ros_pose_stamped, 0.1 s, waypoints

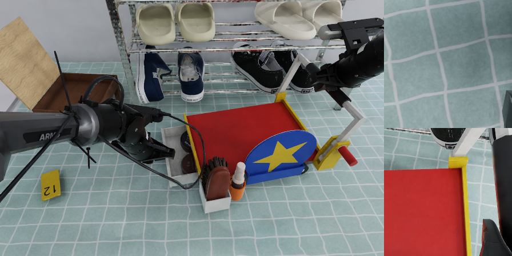R 453 -255 206, 57 7 -82, 16 -99 3, 26. L 377 152 45, 34 -6 -94, -23 -97 -2, 0. Camera 6 48 538, 69 0 -72, -1 -100 -1
right_pose: {position: {x: 0.4528, y: -0.2547, z: 0.2064}, orientation: {x: -0.950, y: -0.084, z: -0.301, w: 0.009}}
right_gripper: {position: 0.0258}
left_pose: {position: {x: 0.3772, y: 0.1518, z: 0.0451}, orientation: {x: 0.977, y: -0.115, z: 0.178, w: 0.009}}
left_gripper: {position: 0.0000}

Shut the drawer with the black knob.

right_pose: {position: {x: 0.4508, y: -0.2428, z: 0.2049}, orientation: {x: -0.950, y: -0.090, z: -0.298, w: 0.024}}
left_pose: {position: {x: 0.3810, y: 0.1114, z: 0.0463}, orientation: {x: 0.972, y: -0.124, z: 0.196, w: 0.022}}
